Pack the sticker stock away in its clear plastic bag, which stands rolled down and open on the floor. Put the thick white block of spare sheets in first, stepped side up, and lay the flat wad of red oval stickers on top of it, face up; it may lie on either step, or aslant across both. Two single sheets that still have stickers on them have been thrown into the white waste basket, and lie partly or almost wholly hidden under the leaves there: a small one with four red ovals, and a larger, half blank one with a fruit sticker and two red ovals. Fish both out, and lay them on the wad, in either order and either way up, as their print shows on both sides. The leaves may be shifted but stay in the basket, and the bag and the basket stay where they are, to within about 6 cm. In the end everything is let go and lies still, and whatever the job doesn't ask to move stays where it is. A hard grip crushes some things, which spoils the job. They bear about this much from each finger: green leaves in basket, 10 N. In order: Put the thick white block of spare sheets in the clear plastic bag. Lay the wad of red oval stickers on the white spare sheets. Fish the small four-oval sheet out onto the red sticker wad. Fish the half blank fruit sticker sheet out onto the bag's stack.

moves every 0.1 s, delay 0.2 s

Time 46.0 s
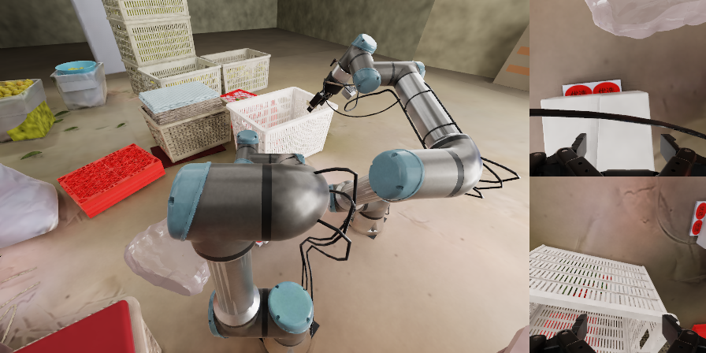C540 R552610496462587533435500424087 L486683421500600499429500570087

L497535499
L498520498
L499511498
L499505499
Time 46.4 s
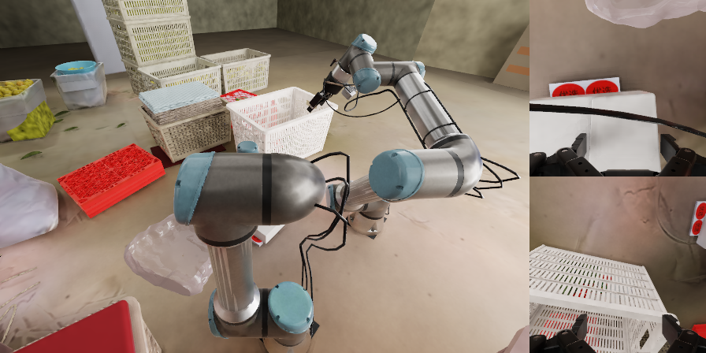C540 R552610496462587533435500424087 L485695422500600500429500570087

L499503499
hold
hold
hold
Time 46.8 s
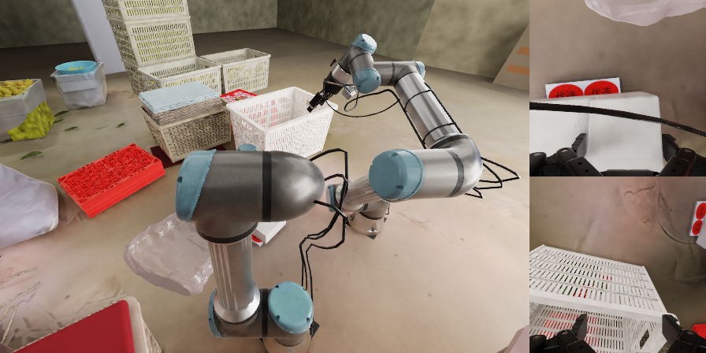C540 R552610496462587533435500424087 L485697421500600500429500570087

L500498500
L500498500
L500498500
L500498501
L500498501
hold
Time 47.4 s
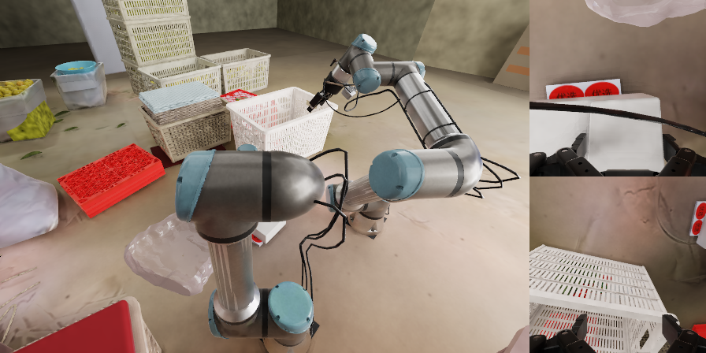C540 R552610496462587533435500424087 L485697421500600500428500570087

hold
hold
hold
hold
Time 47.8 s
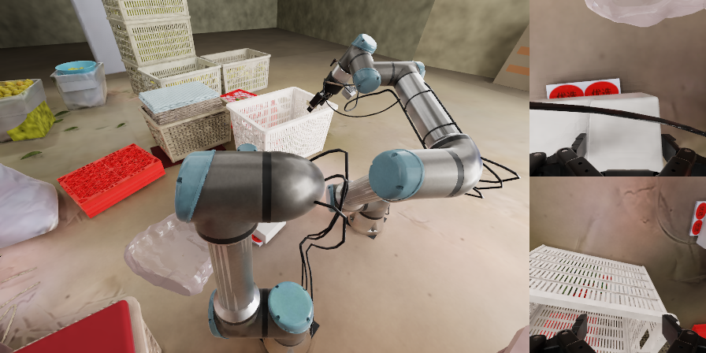C540 R552610496462587533435500424087 L485696421500600500428500570087

L500501500500500500460
L500501500500500500460
L500501500500500500460
hold
L500500499500500500460
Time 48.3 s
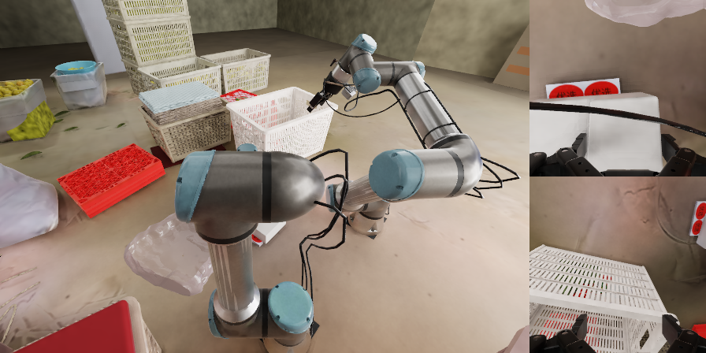C540 R552610496462587533435500424087 L485696421500600500428500570077

L500500499500500500460
L500500499500500500460
hold
hold
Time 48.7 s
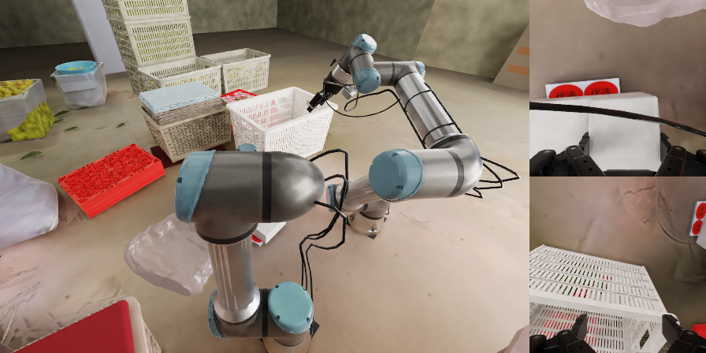C540 R552610496462587533435500424087 L485696421500600501428499570076

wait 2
L500492499
L500484499
L500468499
L500453501500499500490
L494439498500495500490
L489429494500491500490
L483423489500487500490
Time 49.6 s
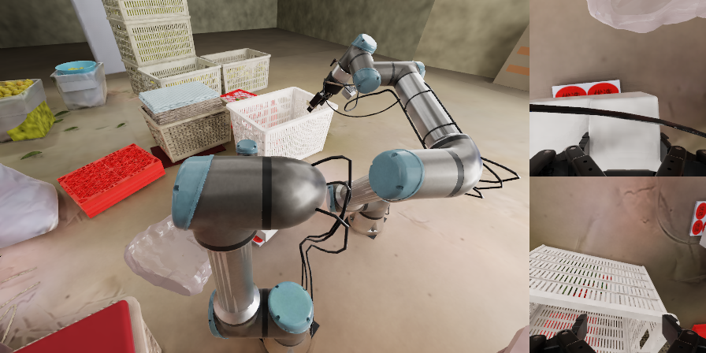C540 R552610496462587533435500424087 L485688421500600500428500570076

L479419486500484500490
L483437488500487500490
L488456492501491500490
L493474495501494500490
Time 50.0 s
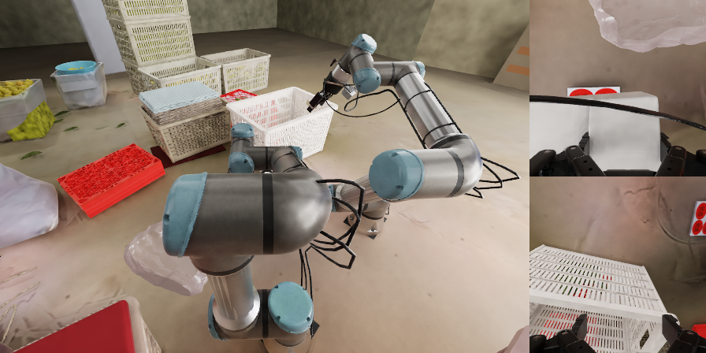C540 R552610496462587533435500424087 L481673418500600499422500563076

L496486498501497500490
L498493500
L499496501
L500497501
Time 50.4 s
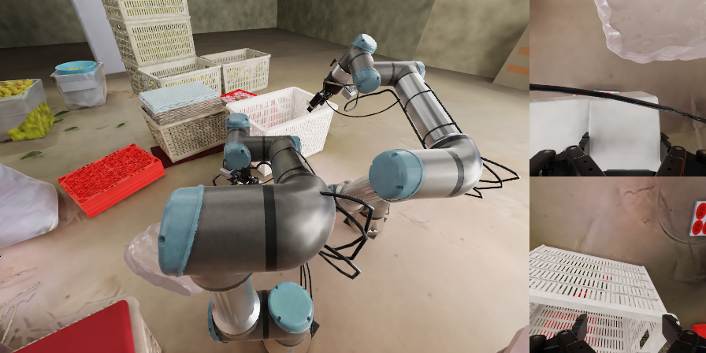C540 R552610496462587533435500424087 L479665416500600500418500558076

hold
hold
hold
hold
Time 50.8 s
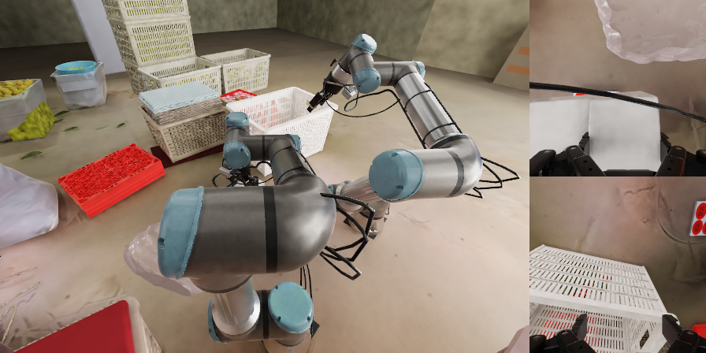C540 R552610496462587533435500424087 L479664417500600500418500557076

hold
L497501499500498500490
L487502497500491500490
L472503492500481500490
L454504485500469500490
L437505477500457500490
L423505468500446500490
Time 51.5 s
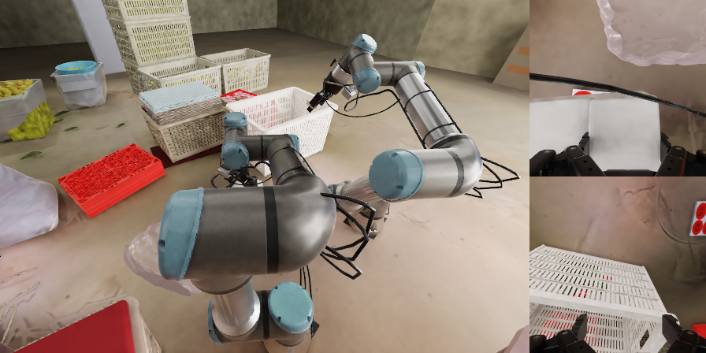C540 R552610496462587533435500424087 L476664416500600500414499552076

L412506458500437500490
L404507448500430500490
L401507439500426500490
L401507431500424499490
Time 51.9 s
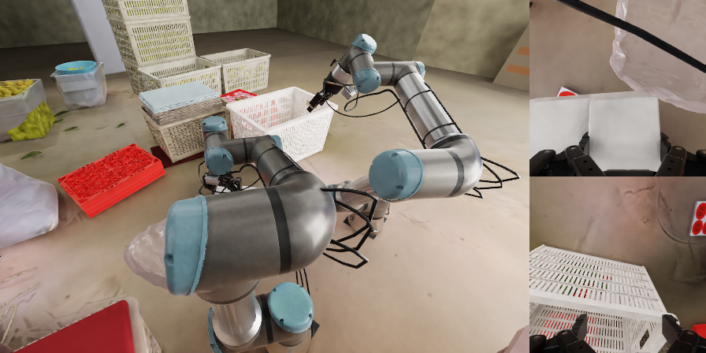C540 R552610496462587533435500424087 L459665409500600500401500513076

L405507425500424499490
L413507423500427499490
L423507424500432500490
L435506429500440500490
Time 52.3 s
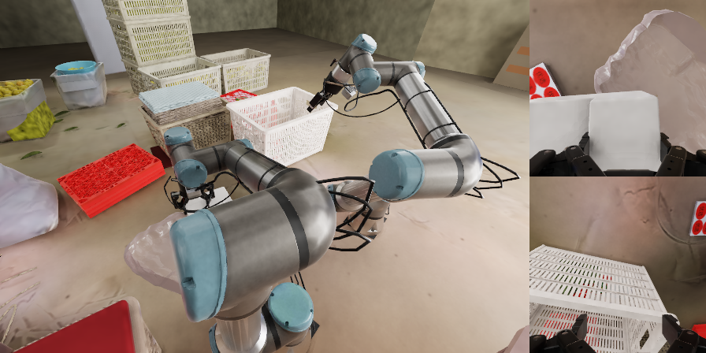C540 R552610496462587533435500424087 L433667391500600500416500445076

L448505439500451500490
L463504454500464500490
L476503469500477500490
L486502482500486500490
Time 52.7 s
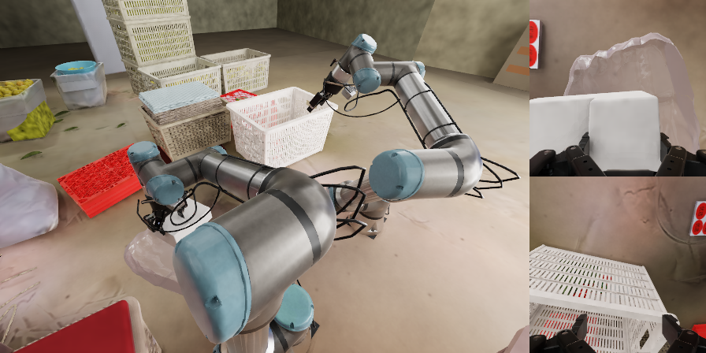C540 R552610496462587533435500424087 L418668375500600500451500413076

L493501491500493500490
L496501496500496500490
L498501498
hold
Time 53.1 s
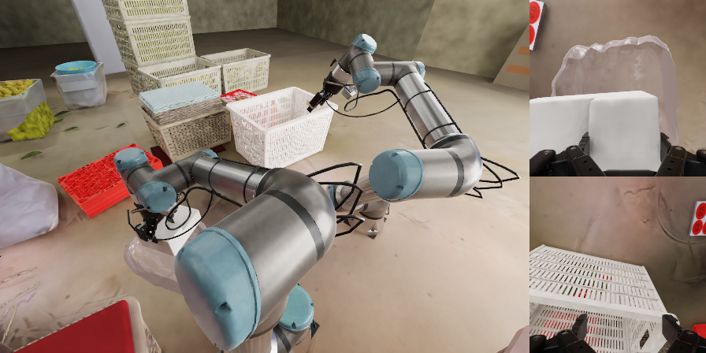C540 R552610496462587533435500424087 L415668371500600500461500408076

hold
hold
hold
hold
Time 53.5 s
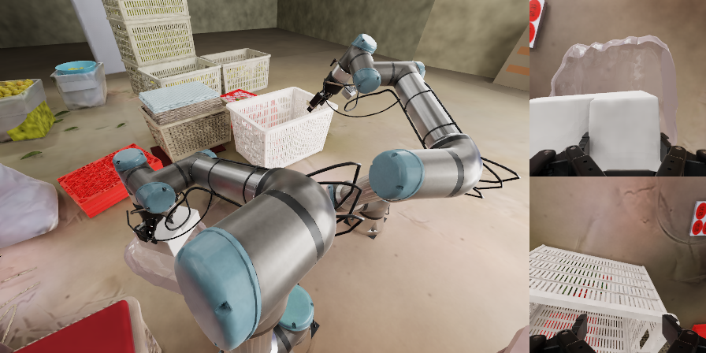C540 R552610496462587533435500424087 L414669370500600500462500408076

hold
L499509501
L497531502500502500490
L496560502500503500490
L497585499499504500490
L500594496499504500490
L502583494499503500490
L503559494
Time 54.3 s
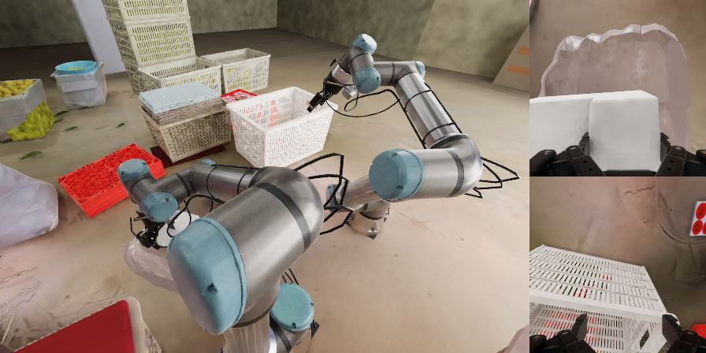C540 R552610496462587533435500424087 L413680371500600500460500408076

L503536495
L502519497
L502510498
L501505499
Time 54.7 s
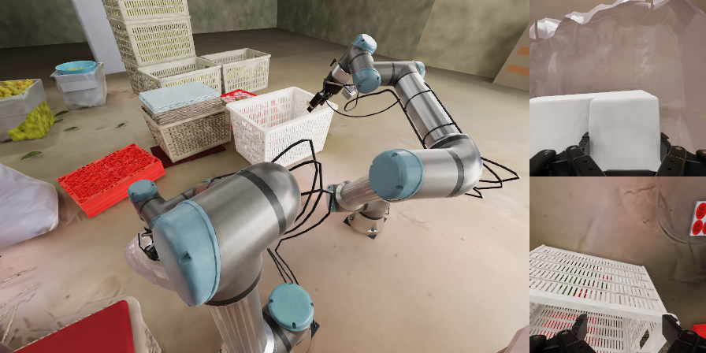C540 R552610496462587533435500424087 L413696370500600500459500409076

hold
L502501499
L502500499
L502499499
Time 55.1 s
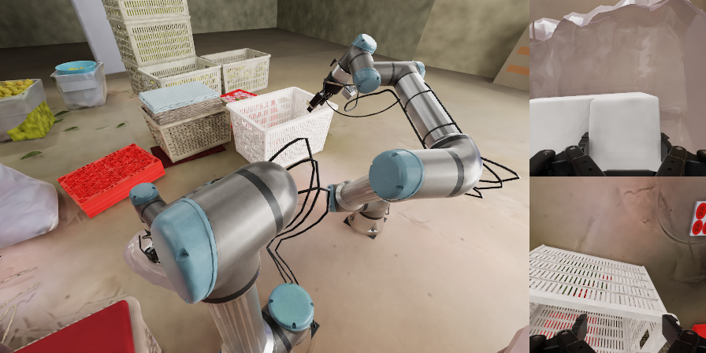C540 R552610496462587533435500424087 L413698370499600500458500409077

L502499499
L502498499
L502498499500500499514
L502498499500500499511
L502497499500500499511
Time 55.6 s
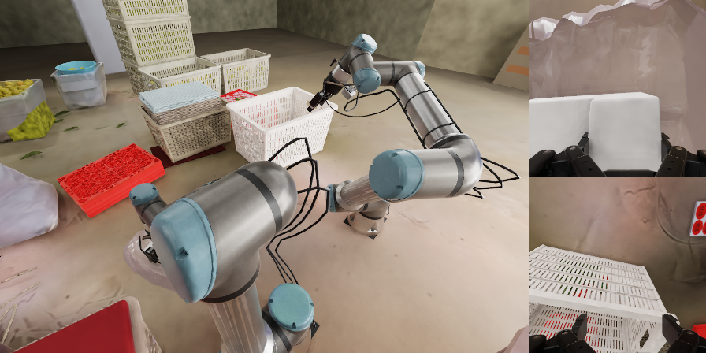C540 R552610496462587533435500424087 L413698370499600500458500409077

L502496499500500499511
L502479500500500499509
L501462500
L502444502500500500484
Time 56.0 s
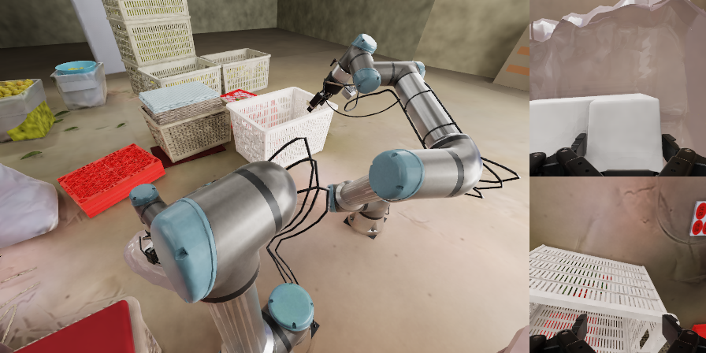C540 R552610496462587533435500424087 L414699370500600500458500409088

L504433502500500500484
L511434505500500500465
L518438507500500500466
L524444509500500500460
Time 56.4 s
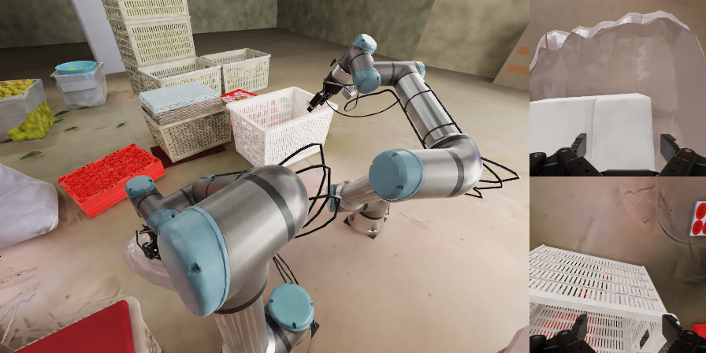C540 R552610496462587533435500424087 L414689370500600500458500409081

L529448511500500500463
L523461509500500500476
L517472506500500500481
L510482504500500500495
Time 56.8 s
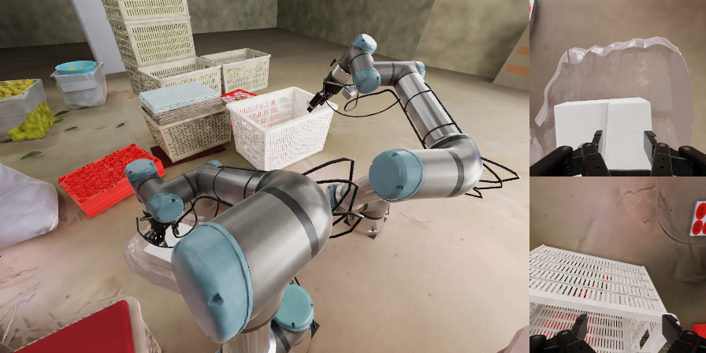C540 R552610496462587533435500424087 L419676372500600500458500409046

L505488502
L503491501
L502492500
L501494500
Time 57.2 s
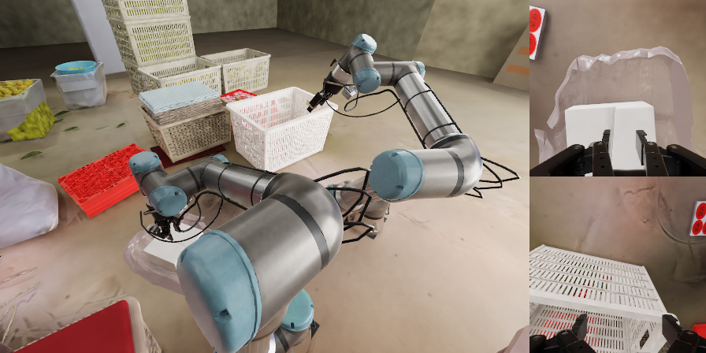C540 R552610496462587533435500424087 L422672373500600500458500409034

L501495500
L500498500
hold
hold
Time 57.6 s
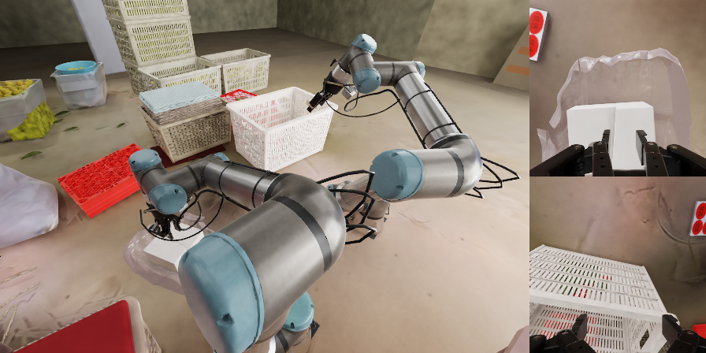C540 R552610496462587533435500424087 L422670373500600500458500409034

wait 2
L506503505
L524509519500503500500
L552517538500506500500
L583525554500509500500
L612532562500512500500
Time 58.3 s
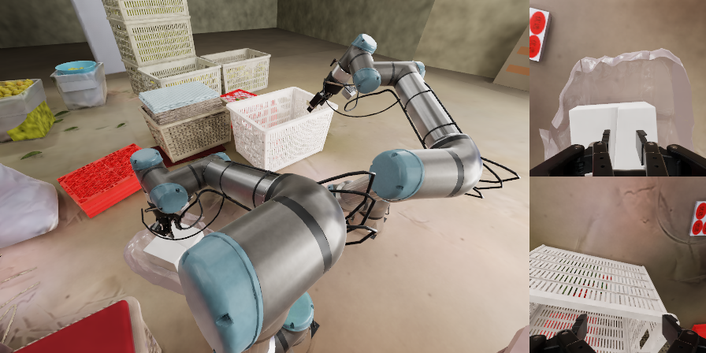C540 R552610496462587533435500424087 L425671376500600500457500410034

L595527549500510500500
L608531544500511500500
L614533534500511500500
L619535527500512500500
